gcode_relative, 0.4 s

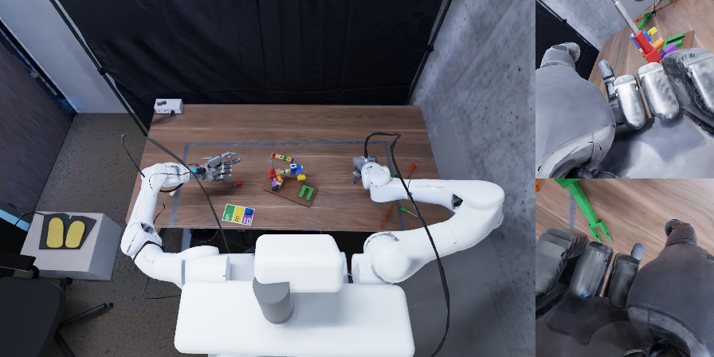R 477 -320 155, -12 -15 -98, -93 36 6, 38, tips -54 -141 240, -50 -188 240, -25 -147 137, -3 -149 133, 15 -155 126. L 545 193 230, 11 -92 37, -3 -38 -93, 28, tips -72 147 227, -71 184 227, -35 153 129, -16 156 127, 5 164 120. Camera -160 41 1321, 48 2 -88, -1 -100 -2

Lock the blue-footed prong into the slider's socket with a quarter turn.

T1 G91 G1 X-7.5 Y-58.6 Z-7.1 A-4.9 B1.8 C-3.8 S40.4
T2 G91 G1 X0.1 Y0.2 Z-0.3 A0.0 B0.0 C0.0 S31.0
